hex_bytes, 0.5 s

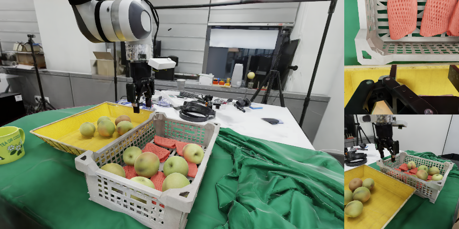R -96 194 583, 6 100 -2, -38 0 -93, 76. Camera 357, 2 34 94, 100 -5 0

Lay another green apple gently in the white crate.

58D75E8B68007A4932110
